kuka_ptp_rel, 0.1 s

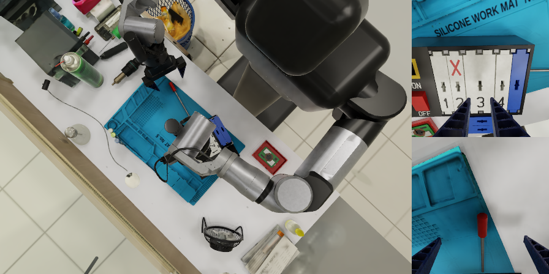R joints 7 -71 4 -126 -76 70 45, 239 -280 46, 7 25 -97, -96 28 0, 103. L joints -95 28 -75 -86 90 86 25, 330 -30 129, -1 0 -100, -29 -96 1, 26. Camera 352 21 1051, -6 -5 -100, -69 72 0

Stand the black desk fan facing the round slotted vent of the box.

R: GRIP(103.4)
L: PTP_REL {A1 0.12, A2 -0.01, A3 -0.09, A4 -0.05, A5 -0.07, A6 -0.07, A7 -0.02}
L: GRIP(25.5)
